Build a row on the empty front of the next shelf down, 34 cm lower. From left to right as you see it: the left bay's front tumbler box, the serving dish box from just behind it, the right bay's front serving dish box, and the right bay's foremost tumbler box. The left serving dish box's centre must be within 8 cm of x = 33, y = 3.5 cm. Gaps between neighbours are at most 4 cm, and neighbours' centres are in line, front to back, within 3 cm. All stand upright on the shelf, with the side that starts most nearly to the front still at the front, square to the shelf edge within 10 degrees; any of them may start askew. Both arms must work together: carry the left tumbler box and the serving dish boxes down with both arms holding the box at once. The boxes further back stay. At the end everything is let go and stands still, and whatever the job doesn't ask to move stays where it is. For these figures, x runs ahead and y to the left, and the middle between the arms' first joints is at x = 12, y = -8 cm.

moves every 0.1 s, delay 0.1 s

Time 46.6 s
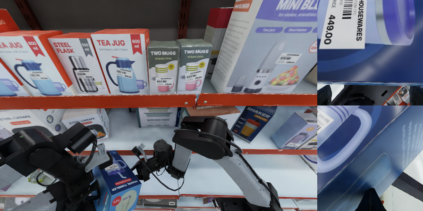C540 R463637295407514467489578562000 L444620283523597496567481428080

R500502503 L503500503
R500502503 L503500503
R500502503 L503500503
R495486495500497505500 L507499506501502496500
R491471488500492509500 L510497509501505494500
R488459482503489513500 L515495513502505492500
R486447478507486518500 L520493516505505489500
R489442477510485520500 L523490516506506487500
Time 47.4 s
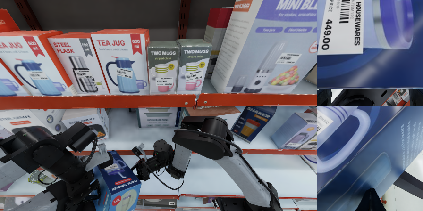C540 R463637295407513467490580560000 L444620283524597493565479426080

R492438476512483521500 L526487516506508486500
R497438475514481521500 L529484513506512485500
R502437475515480520500 L531481511505516483500
R505436475517479521500 L534477510506518481500
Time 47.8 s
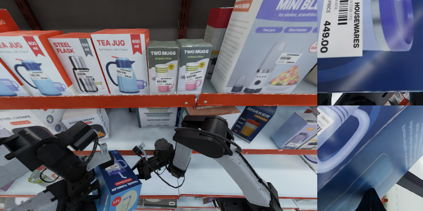C540 R465636295408512463487580559000 L445620283525597492560478423080

R507435478518479521500 L536474510507520479500
R507434481519480523500 L539471511509520476500
R507434483520481524500 L541467512511521473500
R506436486521484524500 L543465510512521470500
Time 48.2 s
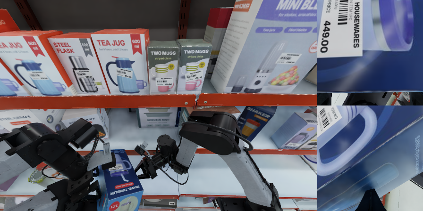C540 R471632292413511451476577560000 L448617283530595490546477415080

R506437490522487525500 L545463509512521467500
R505438494524491526500 L545463506512519465500
R504439500525495526500 L545464504511518464500
R502441504525501526500 L544462504510515463500
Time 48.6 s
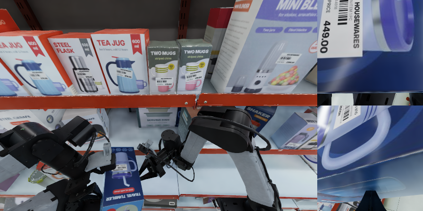C540 R478624288421506439459568560000 L453614283541591490527478406080

R500444508526506526500 L543461504510514462500
R497451514525513524500 L543460504510512460500
R494458519523518521500 L542459504509510459500
R494466522520522517500 L541458504508508459500
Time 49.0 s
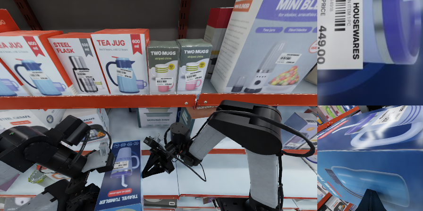C540 R485610287424501435443546568000 L458610284556582493513483402080

R495473524517524514500 L540455504507508459500
R496479527515526513500 L538454505504505459500
R497483529514527511500 L536454506501503459500
R497486533512529510500 L533454508498503460500
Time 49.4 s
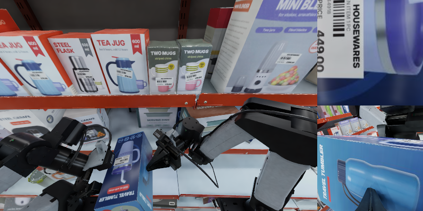C540 R490599288419499441443522579000 L464608287572569498507490401081

R497488534512529510500 L531453509496503460500
R498493538511530509500 L529453511494504461500
R499498540510530507500 L527453511492505462500
R499504540509531505500 L523455511490506464500
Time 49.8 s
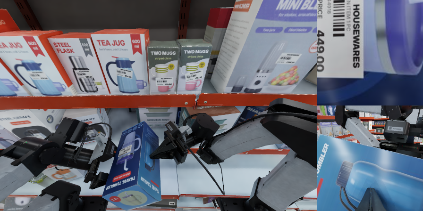C540 R493590294410494457457499590000 L469606294586552502508491401081

R499509539508531504500 L520456511489506466500
R498516536506529502500 L518459510488507469500
R498522533504528500500 L515461509487508472500
R497532530501526496500 L513465508486509474500
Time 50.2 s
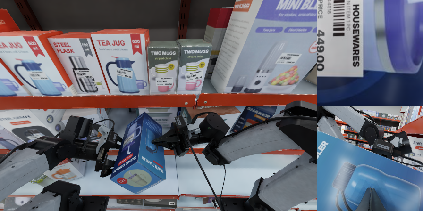C540 R494584303403486480483480597000 L474604302594535503508485401081

R496540528499524493500 L511467509488509476500
R496542525498522491500 L509468508489509478500
R496545522497520490500 L507469508489510480500
R496548519496519489500 L506472508489509482500
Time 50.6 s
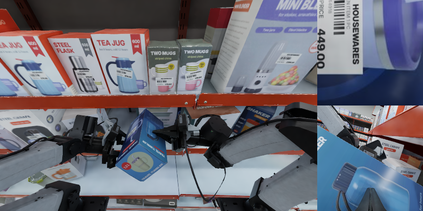C540 R494583312402481504509473596000 L476605309597524501507474404081

R496550518495517489500 L505474511490508484500
R496551515493516488500 L504475512489507486500
R495553513491514487500 L504479513487506487500
R494551512488512488500 L503479516487504489500
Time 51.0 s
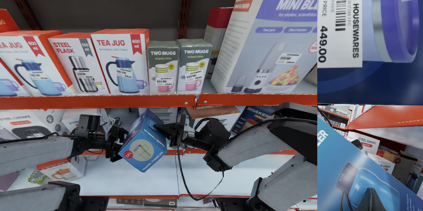C540 R495584320406479526531470590000 L477606315599516501506464407081

R492551509486509489500 L502481515483503491500
R491551507484507489500 L501484515481502493500
R489549504484505490500 L501484517482501494500
R487545500485502492500 L501486517482500496500
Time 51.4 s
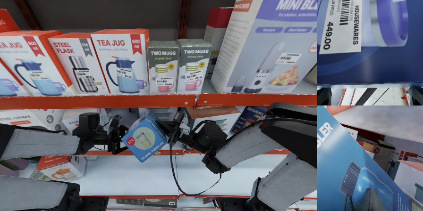C540 R497587328413480545549475584000 L476606321599510502507450414081

R486542499486500492500 L501487519483499497500
R485539498486499493500 L501486524485496498500
R484533498487499495500 L501484528486494498500
R484533499488499495500 L501485531484493498500
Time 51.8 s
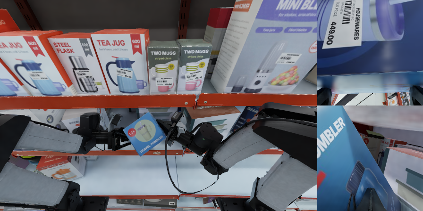C540 R498591332419484556558482579000 L476607323600507502506433426081

R483533499488498495500 L501488532481491499500
R482532498488497495500 L502489532479491499500
R481527496490496497500 L503487532480490499500
R480521494491495499500 L504486532481490498500
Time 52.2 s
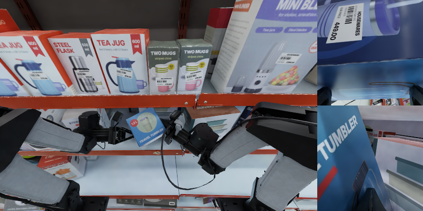C540 R499594337425488565566489574000 L475606327600506505508419441081

R479519494492494499500 L505487532480489497500
R477516493493494500500 L505488532480489496500
R475513492494493500500 L506489531478489496500
R474512491495493500500 L507491530478489495500
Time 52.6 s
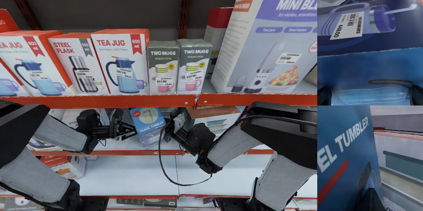C540 R500596341432490573573494568000 L476605331599504510508410458081

R474509491496493501500 L508491531479489494500
R473507492496492502500 L510492531481489493500
R473507493497492503500 L511494530481489492500
R473509494496491503500 L512496530484490493500
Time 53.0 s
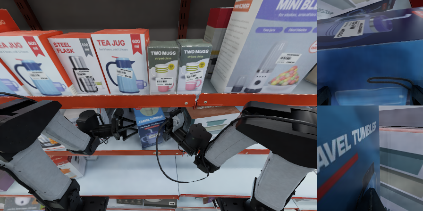C540 R501598344439491579579497561000 L476604336599502517506403476081

R472512495495491502500 L513499529487491493500
R471518490494487500500 L512504524492493497500
R469524487493484497500 L512509519496495500500
R472525484494484496500 L509505515498496500500
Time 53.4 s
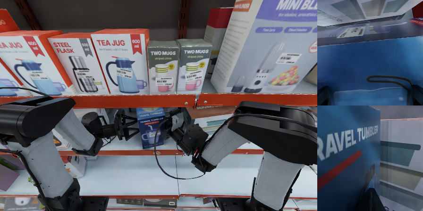C540 R503601347445494583583501555000 L477607340597501523503401490081

R475525484495486494500 L507501512499497500500
R487527491494492493500 L502501515499494500500
R499529500494499493500 L498501520499491500500
R504527496494500493500 L494498518500490500500
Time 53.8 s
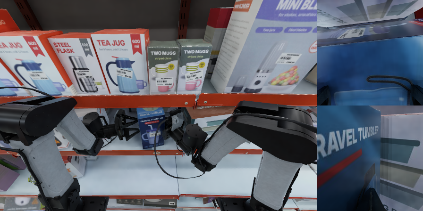C540 R503602348445495583584502555000 L477608341597501524503400491081

R510525493494501494500 L489496517500490500500
R512525489494501494500 L487496513500491500500
R512522488495501495500 L488496509500493500500
R511516494496502496500 L491497506500495500500
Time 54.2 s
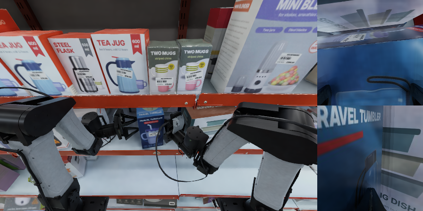C540 R504605345444498583583500556000 L475607343596501528504400491081

R510513500497503497500 L494498504500496500500
R510512503497504497500 L496499503
R510512504497504497500 L497499503
R510512504497504497500 L497498504
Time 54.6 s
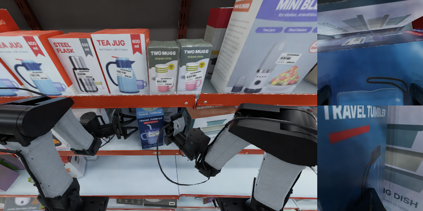C540 R504605343442499582582500558000 L474607344595501530504400491081

R510512504497505497500 L497498504
R510512504497505497500 L497498504
R511512504497505497500 L497498504
R511512505497505497500 L497498504
R511512505497505497500 L497498504
R511512505497505497500 L498498503
R511512505497505497500 L499499502
R511512505497505497500
R510511505497505497500
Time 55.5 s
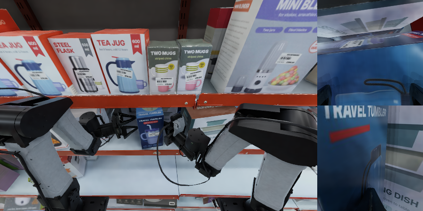C540 R504606343442499582582500558000 L473606344595501532504401490081

R509509505498505498500
R508506505499504499500
R508505505499504499500
R508505505499504499500
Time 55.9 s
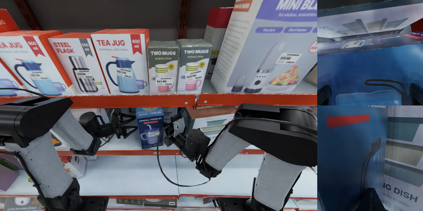C540 R504607342442501582582500558000 L473607344595501532504401490081

R507504506499504499500
R507504506499504500500
R507503506499504500500
R507504506499504499500
R507504506499504499500
R507503506499504499500
R507503506499504499500
R507503506500504500500
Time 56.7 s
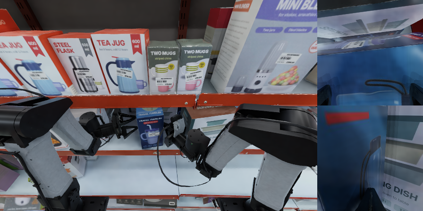C540 R504608342442502582582500558000 L473607344595501533504401491081

R507502506500504500500
R507502506500504500500
R507504506499504499500
R507504506499504499500
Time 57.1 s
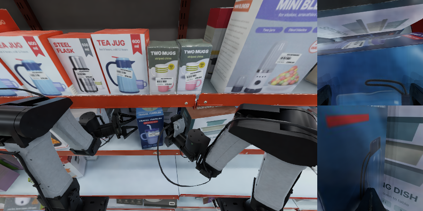C540 R504607342442501582582500558000 L473607344595501533504401491081

R509505504499507498500 L497502499501500502500
R510506503499511497500 L495503498502499503500
R513509499500516494500 L492505495507497507500
R516510497501521491500 L490508494511495510500
R519513497502521487500 L491510494515493515500
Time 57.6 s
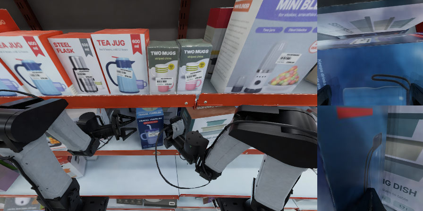C540 R504609341447503585585499553000 L472609343594505534508400494081

R521515498502520484500 L493512495518491519500
R520515501503517482500 L495511497520490522470
R519515503503514481500 L497511499520489523470
R517515503503510480500 L500512500517488524460
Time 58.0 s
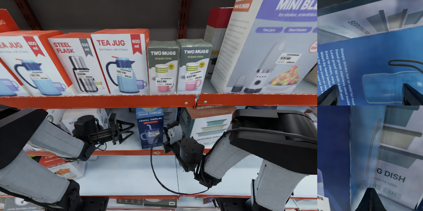C540 R506612338458508591590487542000 L470613340588518543526404487058

R514515503503507480500 L500513502514487524474
R511515503503504480500 L499513503512485524463
R509515502502502480500 L498512504511484523474
R508516502502500480500 L497512503510483523493
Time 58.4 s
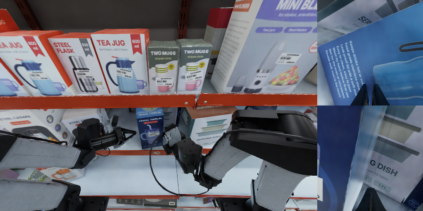C540 R508615338463513592587472539000 L472617337578532554548414481003

R507514502502499482500 L495512503509482522500
R506513503502498483500 L493511503508481521500
R505514503502497482500 L492511502507480520500
R504514503502497483500 L491510500507480519500
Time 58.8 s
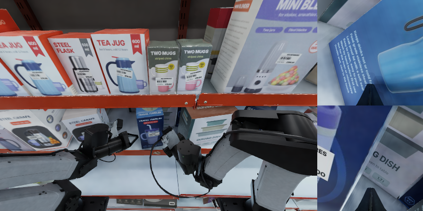C540 R508619337462518591580458542000 L474621334564542565566427482000

R504513504502497484500 L489508500506481517500
R505512504501498486500 L487505503505483513500
R505511505501499488500 L489502504505485510500
R504509505501499489500 L493499502505487508500
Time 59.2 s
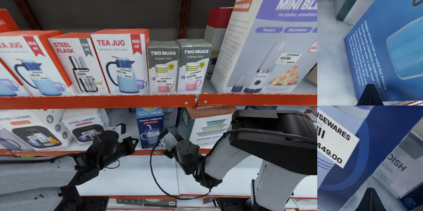C540 R507621336459522589572448546000 L474624331547548574579440488000

R504508505501499490500 L496499499505489508500
R504506506501500492500 L496498502504491505500
R503504506502500493500 L497497503504491504500
R503504507502501493500 L499498502503492505500
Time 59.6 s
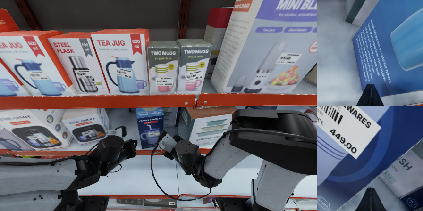C540 R507623336458525587566443549000 L473625330538548579584447492000

R504504507501501494500 L501498502502494504500
R504503507501502496500 L501495505502495502500
R504501508501502497500 L503492507502496500500
R504501508501503498500 L505493506502498499500
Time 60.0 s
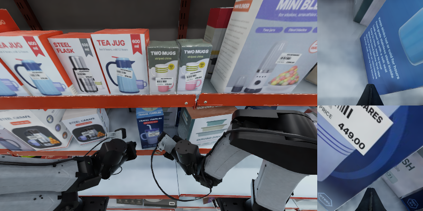C540 R507624336457527586563441550000 L471626329532549581587451496000

R504500508502503498500 L506492505
R504500508502503498500 L507493505
R504500508501503498500 L507493505
R504501508501503498500 L507493505
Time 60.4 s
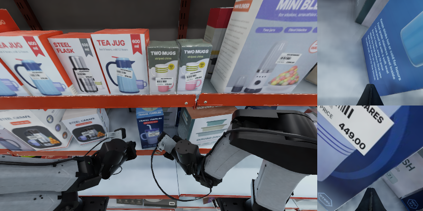C540 R507624336457527586563441550000 L471626329531549581587451496000

R504500508501503498500 L507493505
R504500508501503498500 L507493505
R504500508502503498500 L507493505
R504499508502503499500 L506493504
R504499508502503499500 L504495503
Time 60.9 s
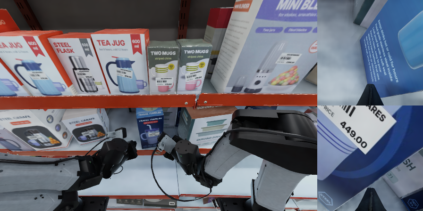C540 R507624336457527586563440550000 L472625329531549582587451496000

R504501508501503498500 L502497501
R504501508501503498500 L501498501
R504501508501503498500 L501498501
R505501508501503498500 L501498501
R505501508501503498500 L501498501
R505501508501504498500 L501498501
R504501508501504498500 L501498501
R504501508501503498500 L501498501
R504500507501503498500
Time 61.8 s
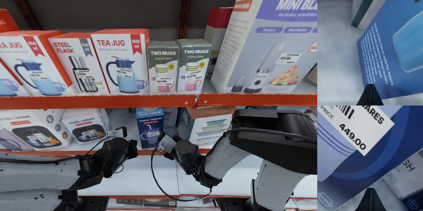C540 R507624336456527586563440550000 L472624330531548582587450496000

R504500507501503498500
R504500508501503498500
R504500508502503499500
R504499508502503499500
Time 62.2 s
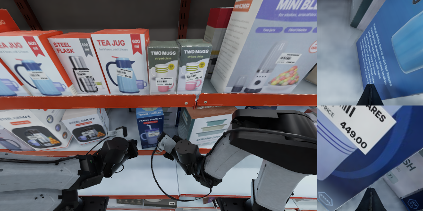C540 R507625336457527586562440550000 L473624330532548582586450496000

R504500508501504498500
R505502507501504498500
R504501508501503498500
R504499508502503499500
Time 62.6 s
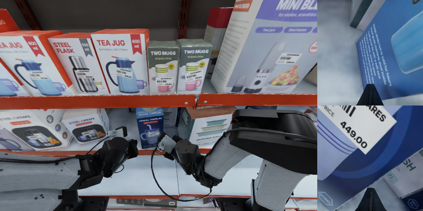C540 R507625336457527586562440550000 L473624330532548582586450496000

R504500507502503499500
R504500508501503498500
R505502507501503498500
R504501507501503498500
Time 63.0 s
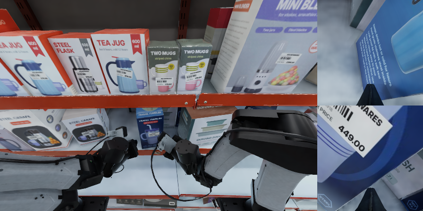C540 R507624336456527586563441550000 L473624330532548582586450496000

R505501508501504498500
R504500508501504498500
R500500510502500496500 L505500505499501500500
R496500512502495495500 L510500510497503500500
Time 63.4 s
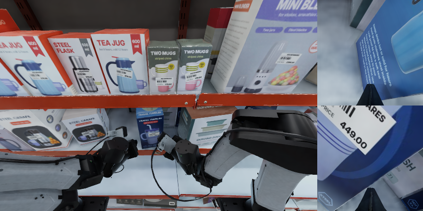C540 R507625336457527586562440550000 L473624330532548582586450496000

R483496508502488496500 L520497508497507497500
R472493501502483498500 L526493503497512495500
R469491495502483501500 L527492498498513494500
R467488492502483503500 L529490495499514493500
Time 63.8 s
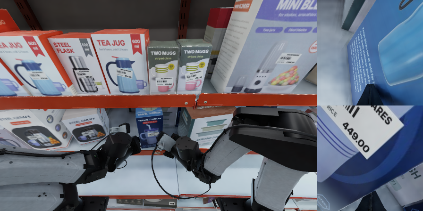C540 R505625337451529582556438555000 L476623333534549581585448495000

R463489491502482502500 L520491495498512494500
R458489491503480501500 L512492494498512494500
R449489490504475498500 L502492493497511495500
R443489488506472496500 L495493491498510496500
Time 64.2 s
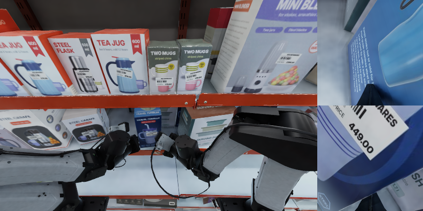C540 R502625337447530580551437558000 L474623334533550580586449497000

R437490486508469494500 L490494489498509496500
R435491485510468492500 L487497489498509496500
R434491485512467491500 L485498490498508497500
R434491485513468490500 L485498490497507498500
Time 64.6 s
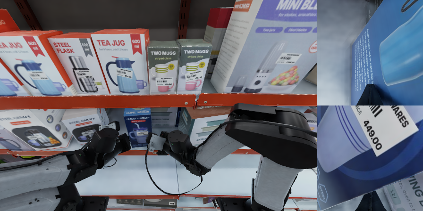C540 R491624338437532570534430562000 L462622334528552581587450502000

R434492487514469490500 L486498491498506498500
R435492490515469490500 L486497492499506498500
R443493491516469490500 L495496493500507497500
R451494491516469490500 L505495493500509495500
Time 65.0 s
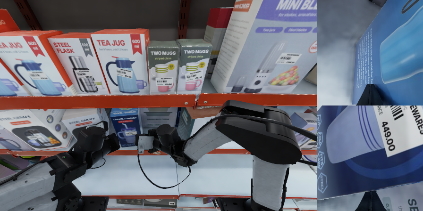C540 R478624339428535560510420559000 L449621334518555582588454512000

R461496493516469491500 L517498493499512494500
R465497494515469492500 L523499494499513493500
R468498494512470495500 L530498494499514492500
R468498493509471498500 L534497493499515492500
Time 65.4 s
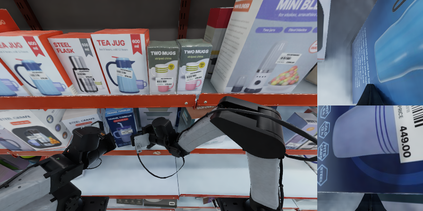C540 R472624344423538551489414549000 L446621334514555582588456514000

R469503490505473500500 L534494495501513491500
R469507485502474501500 L532492498502511491500
R469506481501475502500 L533492497502511490500
R469505478500477502500 L534493496501512490500
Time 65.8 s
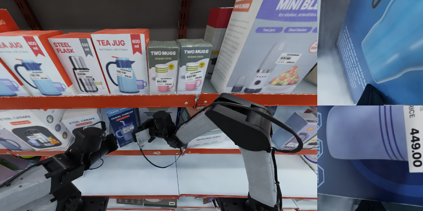C540 R471625351420538546482411542000 L449621333516554582589455512000

R470504475499478503500 L534493495501512490500
R470504471499478503500 L532493495501512490500
R475504479500483502500 L527497493499512492500
R479503486501488502500 L525501491497512493500
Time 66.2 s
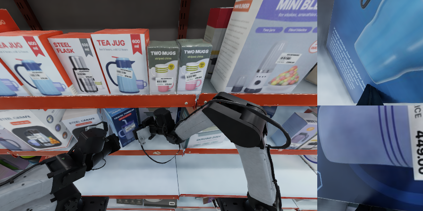C540 R471625354418538543480411540000 L451620333518553583588454511000

R481503489501490501500 L523503491497512493500
R485503493501493501500 L522505490496512494500
R487503497501494501500 L521507489496511495500
R489503499501496501500 L520509488495511495500
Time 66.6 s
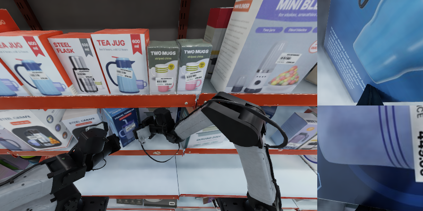C540 R470625355418537543480410539000 L452621333518553582588453511000

R490503502502497500500 L519509488495511496500
R491503502502497500500 L517510489495510496500
R492503505502498500500 L516511488495510497500
R493503505 L515511489495510497500
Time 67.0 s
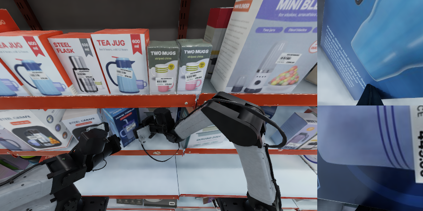C540 R471625356418537543480410539000 L453621332520554582588453510000

R493506502503497498500 L514511487494509497500
R493508499505496497500 L512511484494508497500
R493508499505496497500 L511510486495507496500
R493509499503497497500 L508507491497505497500
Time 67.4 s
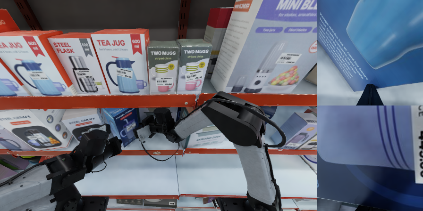C540 R471625356418537544479409537000 L455622329524557579588453508000

R493509499502497498500 L505508493497504498500
R493508499501498498500 L505509494497503499500
R493509499 L504509494497503499500
R493508499 L504508494497503499500
